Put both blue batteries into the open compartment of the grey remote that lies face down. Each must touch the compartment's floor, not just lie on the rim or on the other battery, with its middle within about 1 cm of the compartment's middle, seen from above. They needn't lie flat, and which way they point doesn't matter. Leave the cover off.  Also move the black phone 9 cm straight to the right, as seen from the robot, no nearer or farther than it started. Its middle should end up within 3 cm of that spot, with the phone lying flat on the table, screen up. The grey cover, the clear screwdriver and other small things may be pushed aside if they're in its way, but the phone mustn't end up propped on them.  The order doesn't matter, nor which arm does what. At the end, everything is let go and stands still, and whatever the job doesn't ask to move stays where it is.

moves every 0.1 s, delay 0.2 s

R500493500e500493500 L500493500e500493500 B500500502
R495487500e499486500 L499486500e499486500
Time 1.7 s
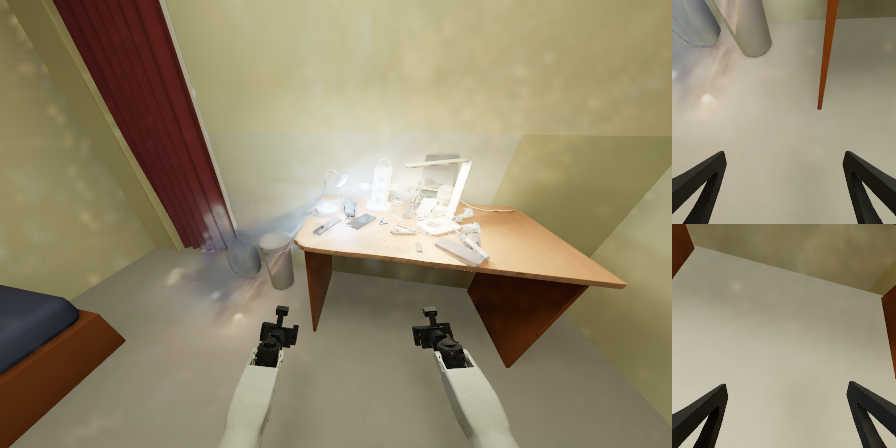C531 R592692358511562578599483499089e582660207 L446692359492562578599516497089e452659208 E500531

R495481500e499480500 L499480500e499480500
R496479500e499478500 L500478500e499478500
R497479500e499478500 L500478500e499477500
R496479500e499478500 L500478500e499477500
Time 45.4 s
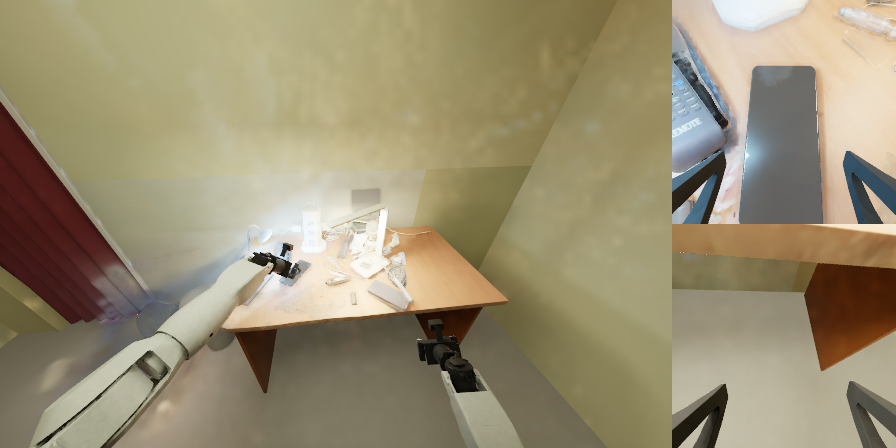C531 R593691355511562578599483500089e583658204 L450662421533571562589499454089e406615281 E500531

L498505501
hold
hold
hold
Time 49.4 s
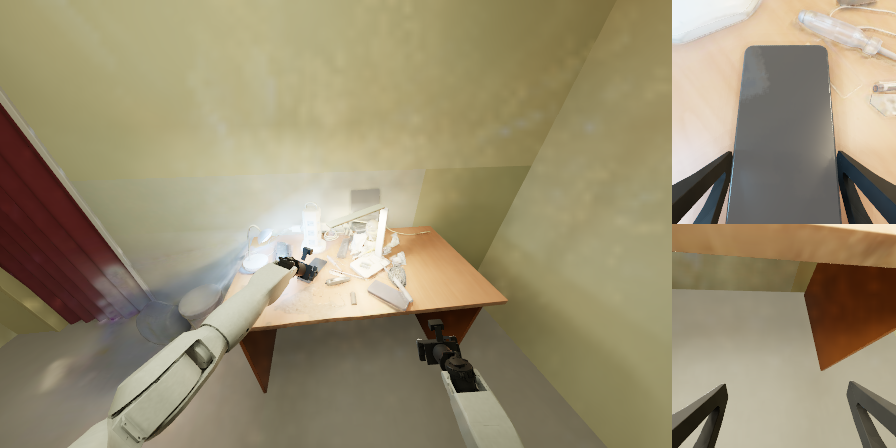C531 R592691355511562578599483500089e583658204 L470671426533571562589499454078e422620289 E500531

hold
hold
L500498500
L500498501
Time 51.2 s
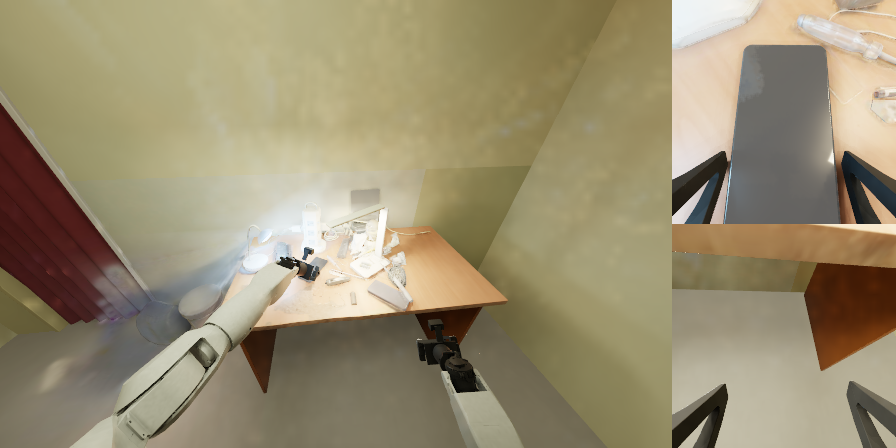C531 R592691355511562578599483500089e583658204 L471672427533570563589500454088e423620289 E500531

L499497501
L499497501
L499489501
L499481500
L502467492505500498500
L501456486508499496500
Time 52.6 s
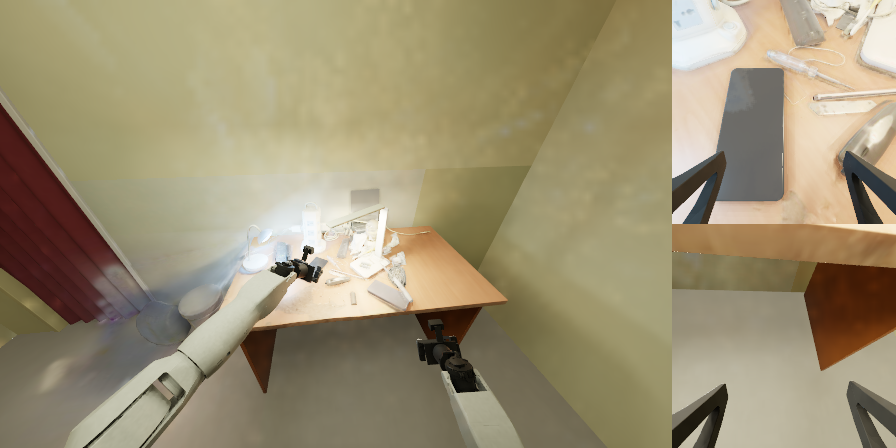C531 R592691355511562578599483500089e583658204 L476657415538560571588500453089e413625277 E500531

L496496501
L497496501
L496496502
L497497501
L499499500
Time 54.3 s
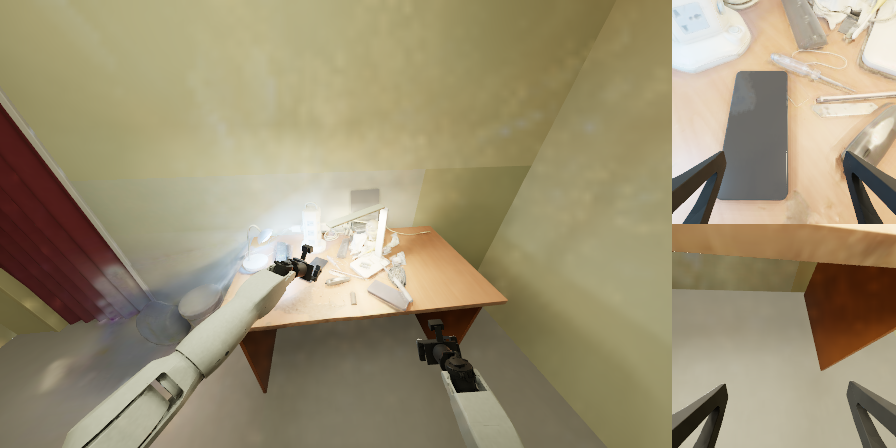C531 R592691355511562578599483500089e583658204 L474656416537559571589500454089e412624277 E500531

done
